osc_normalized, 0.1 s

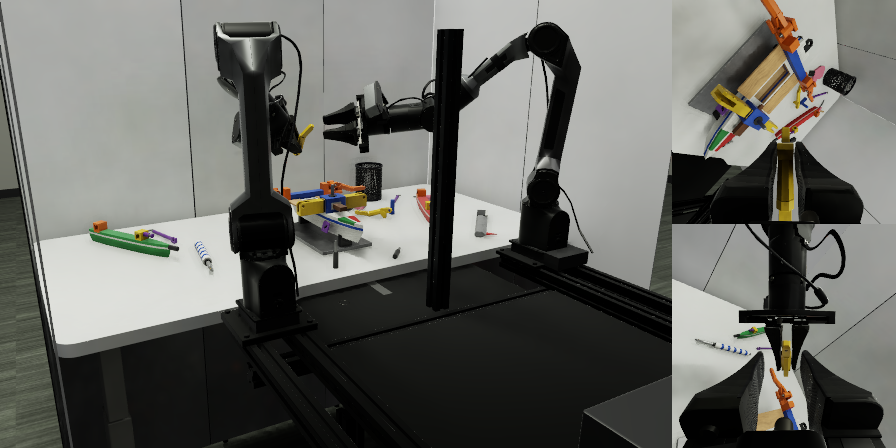R 281 32 284, 55 83 -12, 67 -35 65, 31. L 355 78 238, 28 -67 -69, 66 -38 64, 14. Camera -816 626 453, 84 -46 -29, -49 -87 -1

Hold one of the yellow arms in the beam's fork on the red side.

[0.000, 0.000, 0.000, 0.000, 0.000, 0.000, 0.39, 0.000, 0.000, 0.000, 0.000, 0.000, 0.000, 1.00]
